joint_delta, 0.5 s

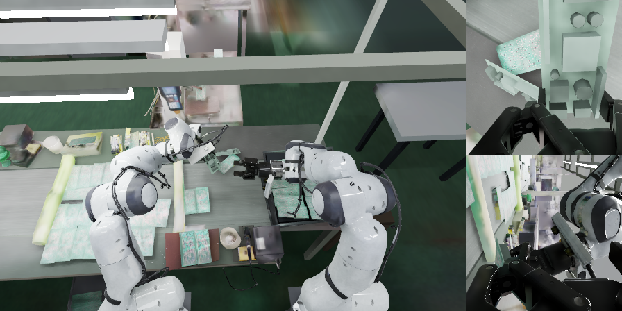R joints -3 25 9 -125 98 100 -63, 543 8 229, 11 99 0, 0 1 100, 88. L joints 20 42 -34 -98 -2 144 -32, 697 128 104, 11 -40 -91, -42 81 -40, 58. Camera -88 40 1250, 57 -3 -82, -4 -100 0

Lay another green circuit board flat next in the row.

R498500500499500500500500 L739547269374341571758459
